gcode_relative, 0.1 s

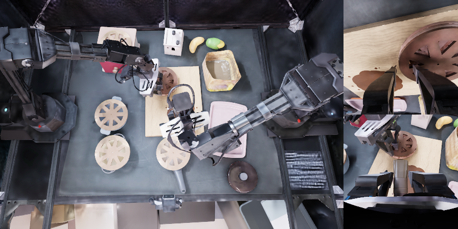R -31 -34 154, 73 22 -65, 29 -96 0, 24. L 96 30 45, -11 -26 -96, 98 -17 -7, 25. Camera -282 -15 874, 32 0 -95, -2 -100 -1

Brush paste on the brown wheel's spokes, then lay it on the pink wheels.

T1 G91 G1 X0.0 Y0.0 Z0.0 A0.0 B0.0 C0.0 S0.0
T2 G91 G1 X-0.5 Y0.4 Z4.1 A-0.2 B-0.1 C-0.1 S24.4
